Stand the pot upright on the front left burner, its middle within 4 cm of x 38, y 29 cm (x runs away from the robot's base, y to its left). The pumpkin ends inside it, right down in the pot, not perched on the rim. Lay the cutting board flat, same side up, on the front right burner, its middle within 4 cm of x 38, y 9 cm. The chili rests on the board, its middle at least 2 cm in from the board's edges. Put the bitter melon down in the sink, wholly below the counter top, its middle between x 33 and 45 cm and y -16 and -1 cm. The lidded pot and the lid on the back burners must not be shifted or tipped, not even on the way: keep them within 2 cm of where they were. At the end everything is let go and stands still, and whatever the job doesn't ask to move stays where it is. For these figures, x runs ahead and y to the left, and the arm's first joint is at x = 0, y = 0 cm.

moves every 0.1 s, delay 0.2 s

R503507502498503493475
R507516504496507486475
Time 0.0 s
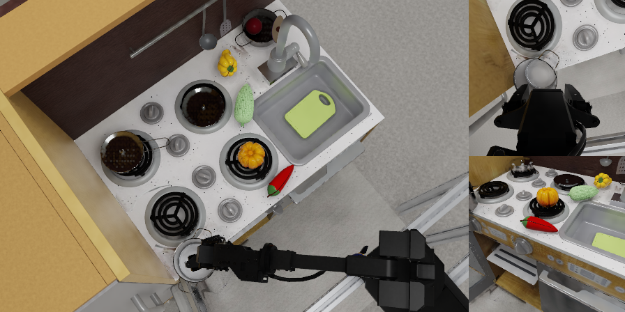C575 R495742265483598504406485471056

R506522504496507488487
R505526504497506491500
R504527504498504495500
R502527503499503498500
R502519502499502498468
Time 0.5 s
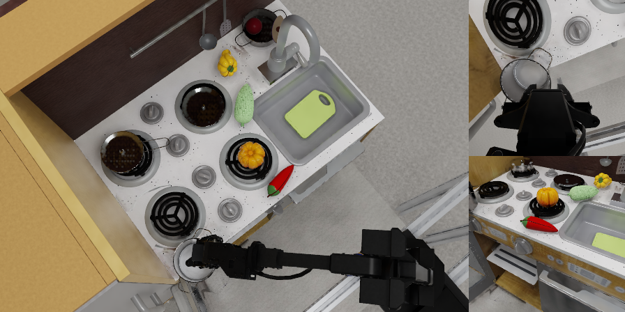C575 R497749265498600501403498476032

R504511502499502498468
R503506502499502499482
R502505502500501499495
R502505501500501499495
R503505501500501499495
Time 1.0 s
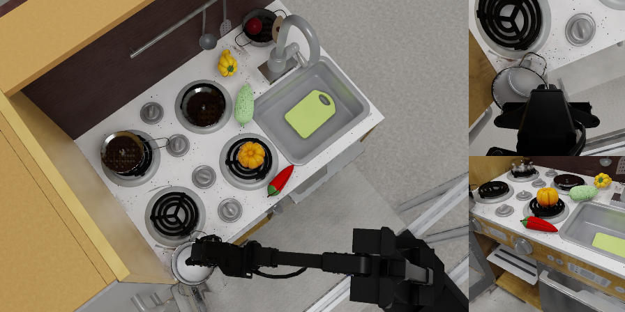C575 R496753265498600500403498476006

R504491503
R506478503
R505471504
R502467505
R499476504
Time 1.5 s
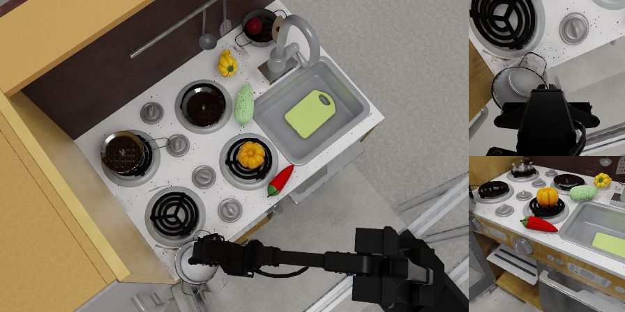C575 R500749266503600500403503478006

R497487503
R498493501
R498494501
R498494501
R498495501
R498496500
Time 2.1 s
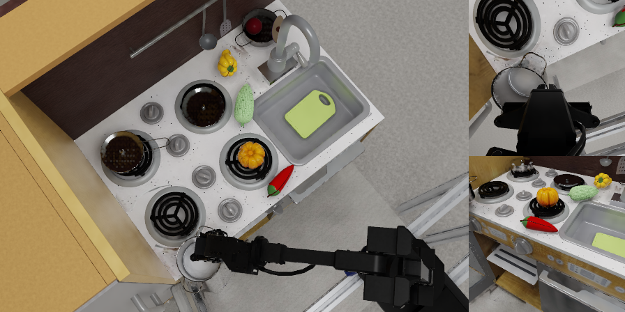C575 R500745266501600500402501478006

R498497501
R499498500
hold
hold
hold
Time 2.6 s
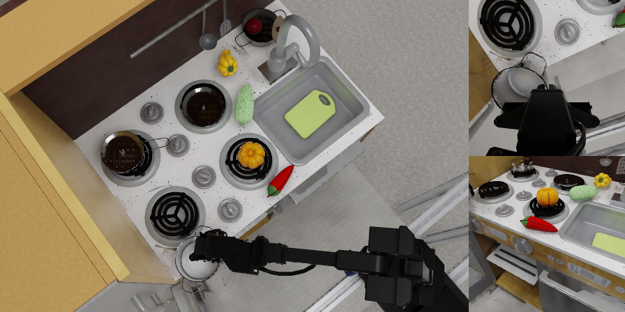C575 R499744266500600500402500478006

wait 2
R493500513500498499495
R485499527500495500495
R488501524
R490504526499498499495
R486504530499495498495
R484504531500496499495
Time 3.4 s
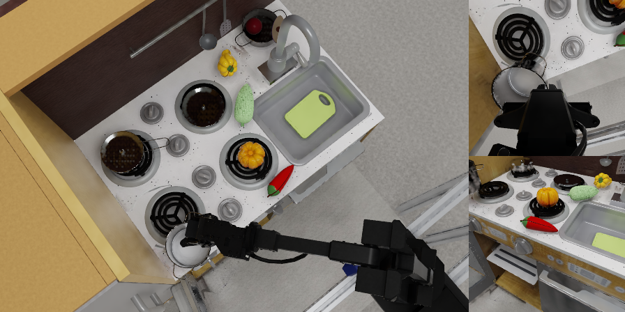C575 R494741275499600500404499472006

R487506530500496499495
R489508526500496499495
R490507522500497499495
R493507516
R496510511499499499495
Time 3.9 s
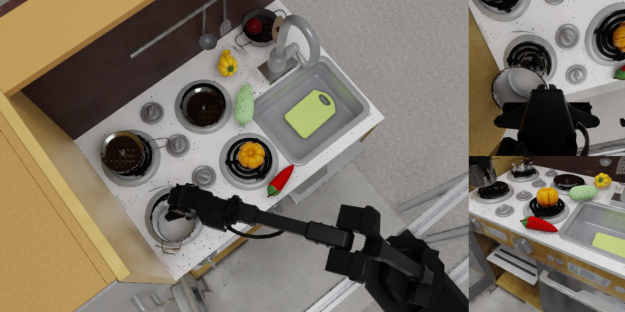C575 R487741287499600500407499465006

R498513507
R499512505
R499508503
R498508501
R499509501
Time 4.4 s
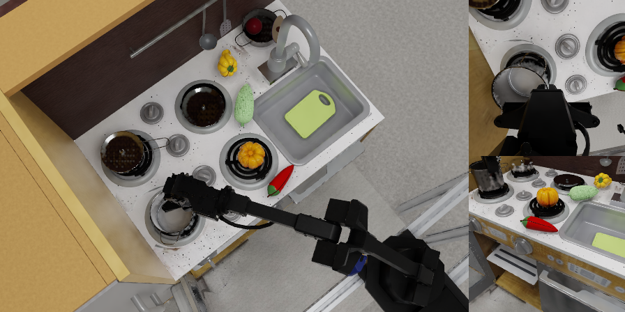C575 R486746291501600499407501464006

R500510501
R500512500
R500510500
R501507500500499499523
R501505500500499499523
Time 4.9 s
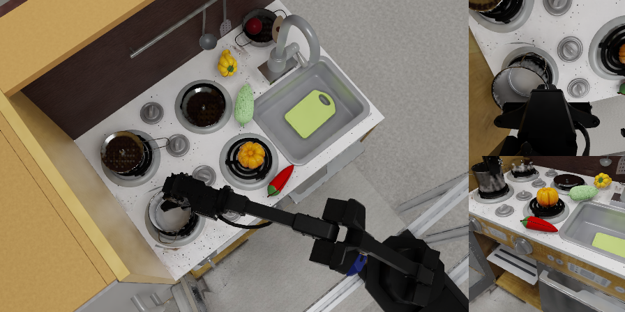C575 R485747291499600500407499464006

R501505500500499499516
R501505499
R501505499
R501504499
R501503500
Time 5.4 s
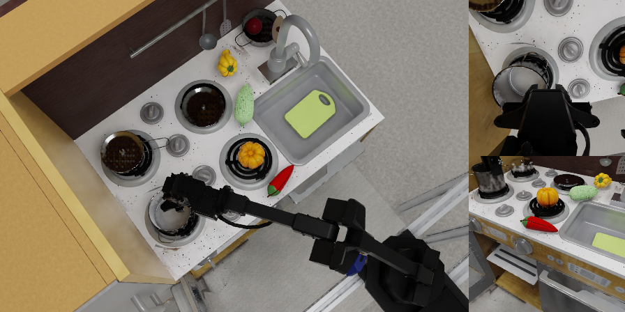C575 R485747291499600500407499463027

R501502500
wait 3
R500484500
R500467501
R509472509500505501500
R518482517501511502500
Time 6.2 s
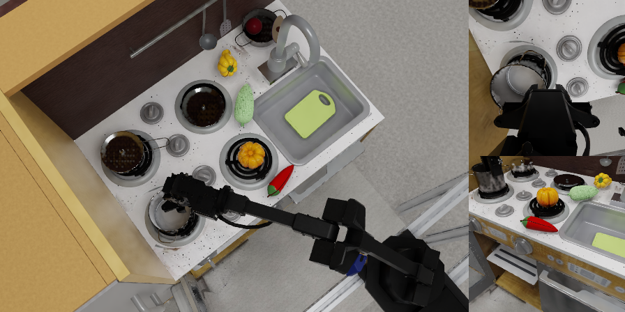C575 R486745291502600499407502463027

R526492524501516501527
R529500527500517501527
R524502523500514501515
R524502523500514501500
R526503523500515501500
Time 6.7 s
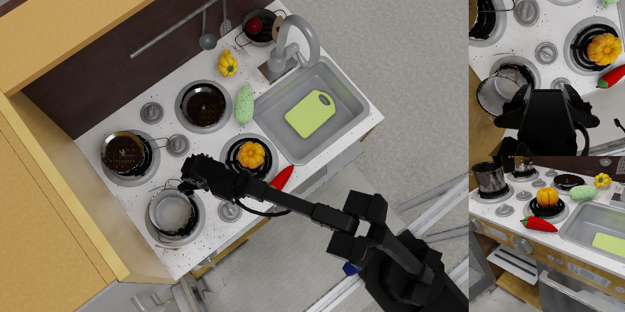C575 R497743301501600499402501482054

R523503520500514500500
R523502521500514500500
R522503520501513501500
R520502517501512501500
R516500515500510500500
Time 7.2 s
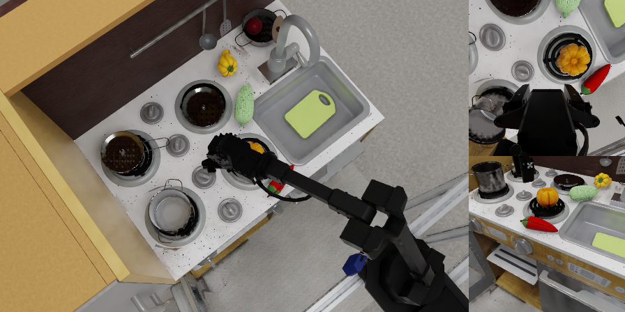C575 R507746309501600499400501501054

R512500512500508500500
R511500510500507500500
R509500508500506501500
R507499507501506501500
R507499506501505501500
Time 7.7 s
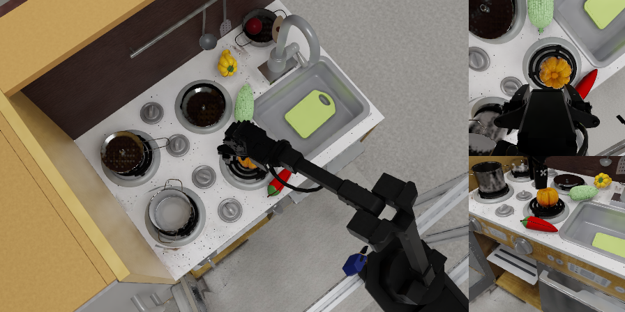C575 R513747315501600499401501511054

R506499506500504500500
R506499506500505500500
R506499506501505501500
R504499503500503500500
R502497502
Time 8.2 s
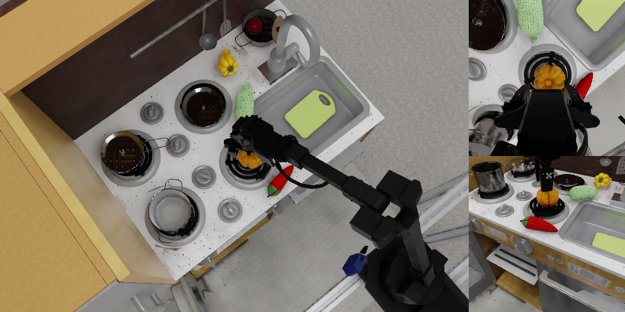C575 R515748317500600499401500517054

R500498501
R500497500
R501498500
R500498501
hold
R500498500
R500498500
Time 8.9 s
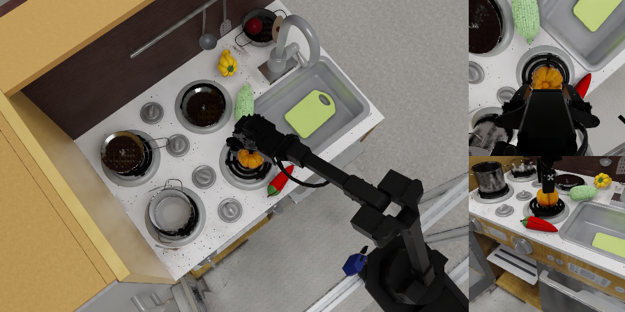C575 R516748317501600499402501518054

hold
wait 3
R501507501
R501514502
R501517502
R502519500
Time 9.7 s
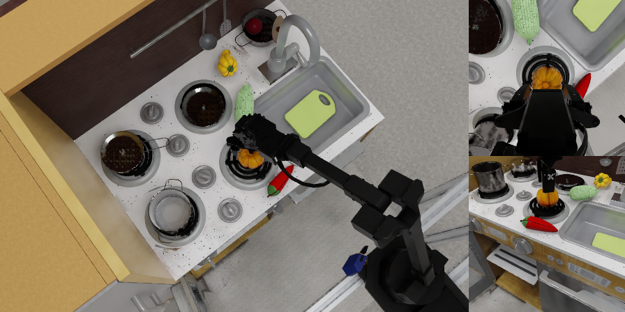C575 R515748318499600501402499519054

R502521500
R501521499
R501513499500500500493
R501508498500500500492
R500508498500499500494
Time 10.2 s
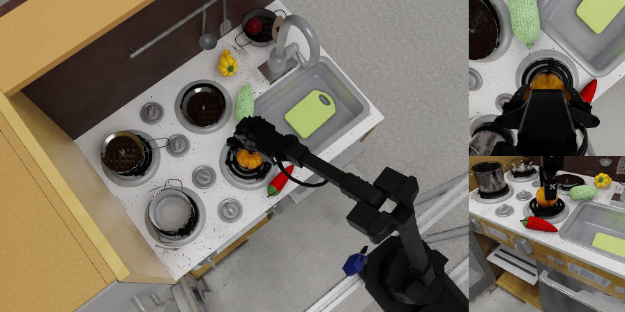C575 R516753319499600501402498520053

R501509498499499499495
R501508498499500499495
R500508498499500499505
R500494498
R500482498
R500473499
R499467500
R497475502
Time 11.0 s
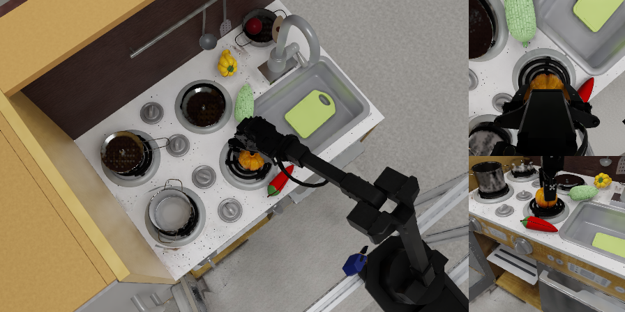C575 R517752318502600498402503520052

R497486501
R499493501
R499494500
R499494500
R499493501
R499495500
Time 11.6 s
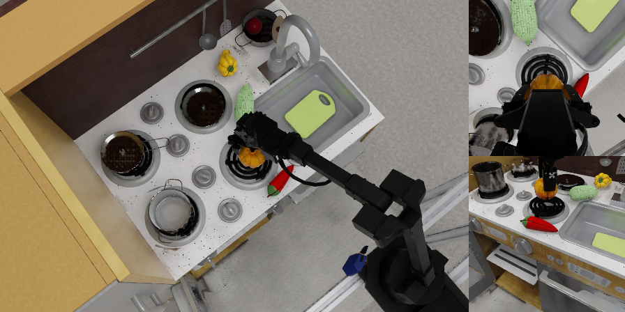C575 R517747318501600499402501519052

R499496500
hold
hold
hold
hold
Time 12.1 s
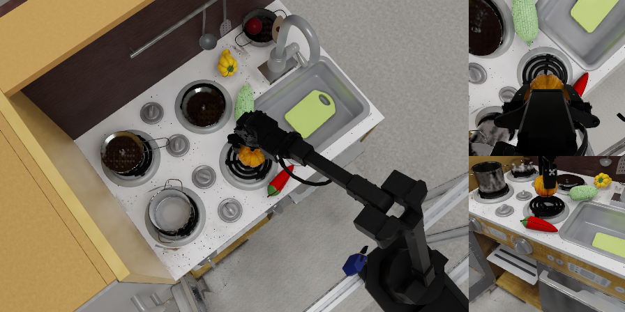C575 R516745318501600499402501521052

R490493492501500501500
R478487484501500502500
R480489485501498502500
R477489480501497503500
R474487477500498503500
R471485477500498503500
R470486475500498503500
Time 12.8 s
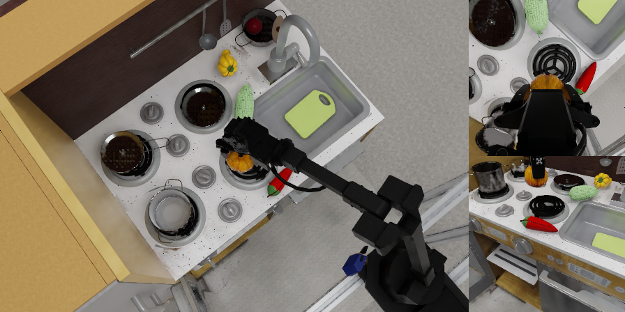C575 R507738312496600501403496522052

R470488475501498502500
R471490475501497502500
R469494474500497502500
R469500472500498501500
R470502473500497501500
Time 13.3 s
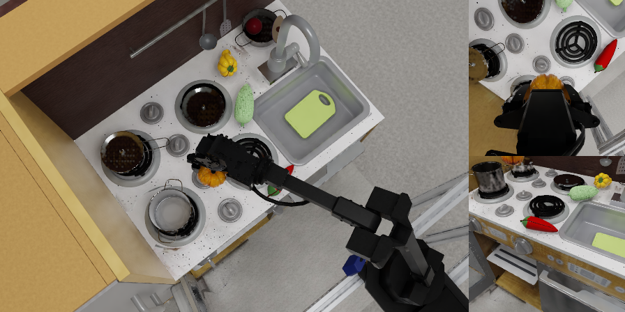C575 R493729302490599503403489523052

R470504473500497501500
R469506472500498502500
R471507473
R477512478
R482518482
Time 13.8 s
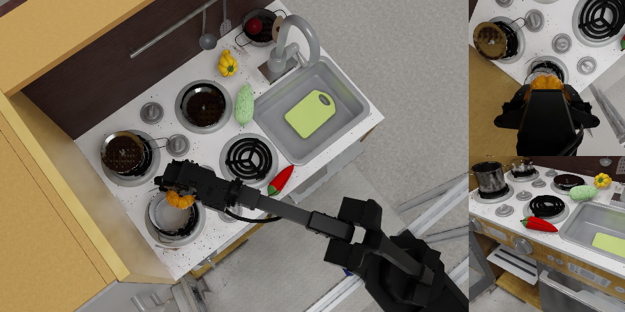C575 R479729291485599503404485522052

R491524489500498496500
R497526494499498495500
R499518498499499496500
R500516499500499497500
R500516498500499497500
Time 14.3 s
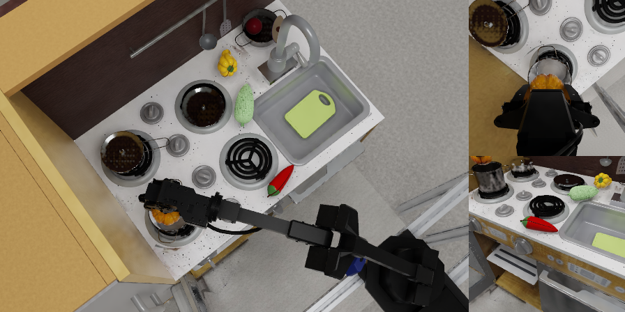C575 R475736287489599502403489521052

R501517498499499496500
R500514498
R500512498
R499511498
R499512498500499498500
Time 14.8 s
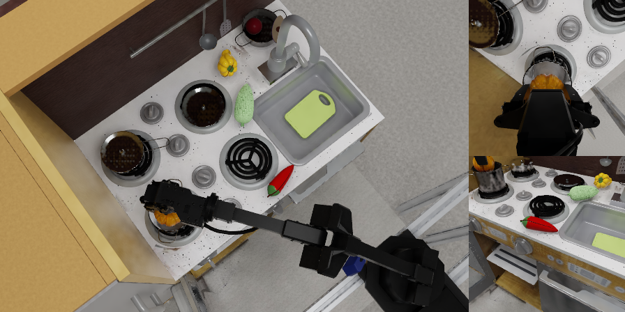C575 R475741287492600501403492521052

R500513499
R501515498500499497500
R501511497
R499507498500499499514
R499506498
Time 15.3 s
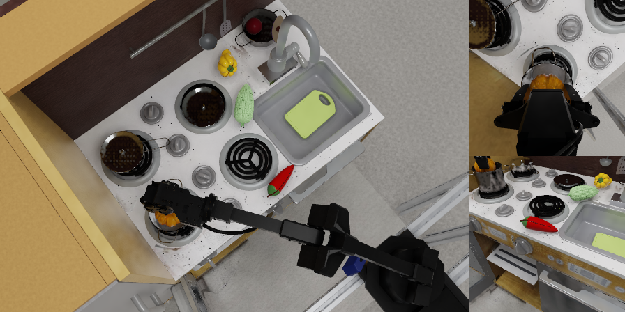C575 R475744287494600501402494521052

R500506498
R500505498
R500505498
R500504499
R500503499
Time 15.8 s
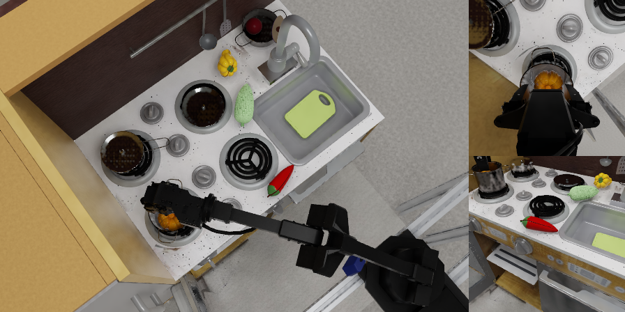C575 R475745287495600501402495521055

hold
hold
hold
R503485503501499502492
R506469505502498505492
R516478514503496505504
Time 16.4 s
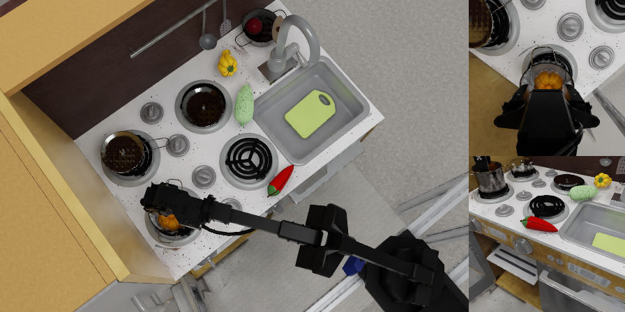C575 R476744287495600501402495520050

R524488522504492505508
R531499527504493502505
R522499523503498501500
R521498523503497501500
R525502524503493502500
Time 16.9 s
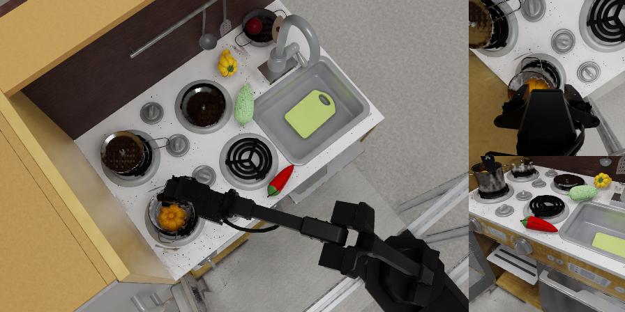C575 R485742293490599505401490509055

R530504526504493501500
R522500523503498501500
R522499523502498502500
R526503524503493502500
R532505527504494501500
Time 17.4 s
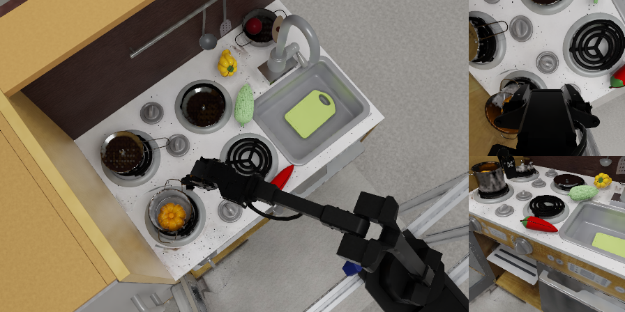C575 R495746303487599510401488492055

R522501521502498501500
R522500521502498502500
R526503524503494502500
R531505527503494501500
R523501522502499502500
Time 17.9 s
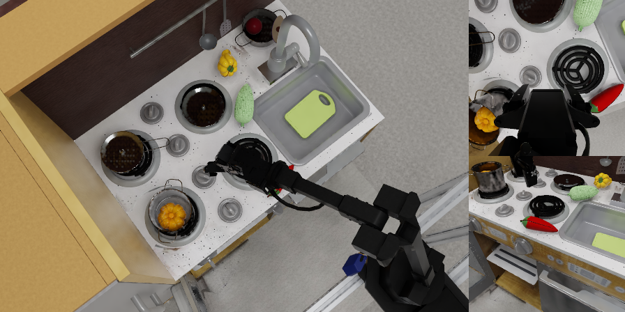C575 R505748311484598513403487479055

R523501520502499502500
R527504523503495502500
R532506526503495501500
R524503521
R523503520501499502500
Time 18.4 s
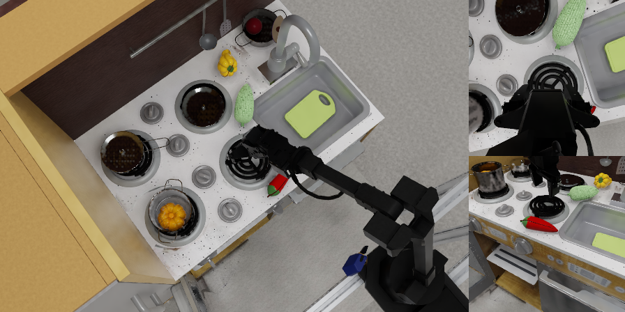C575 R517752321481597516407487466055

R527505523503495502500
R533507527503496501500
R525504520
R524506519501499502500
R527509522503494502500
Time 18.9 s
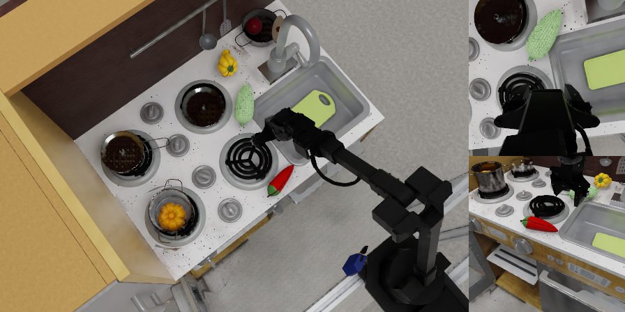C575 R527754331477596518411487456055

R533511525503495501500
R526509518
R525510518502499501500
R526513521504493502500
R532516524503493501500
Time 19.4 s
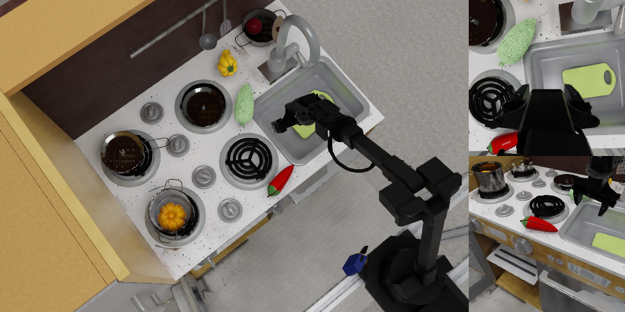C575 R537758340472594521419488442055

R525511518
R523512517501499501500
R521512520503496502500
R522515518502497502500
R521512517502499502500
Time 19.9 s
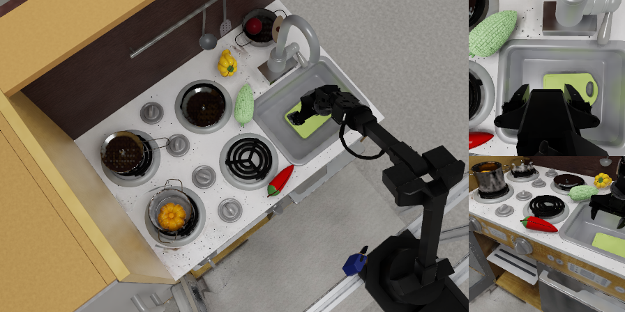C575 R546764347468593520427490433055

R515508512502500501500
R511507509
R508508507
R507508506
R507507506
